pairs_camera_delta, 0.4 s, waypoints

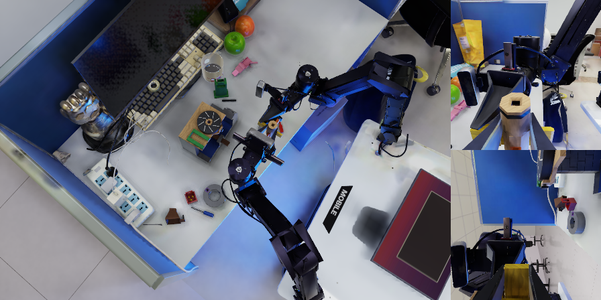R 114 -87 1219, -75 64 -18, 0 28 96, 23. L 137 -63 1187, 54 -81 23, 84 51 -17, 26. Camera 1332, 0 -27 -96

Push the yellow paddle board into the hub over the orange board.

R: position x=+10 y=+9 z=-2 rotation rx=-0.3 ry=-0.2 rz=-1.9 grip=-13 | L: position x=-4 y=-3 z=+0 rotation rx=-0.2 ry=-0.8 rz=-1.2 grip=-14
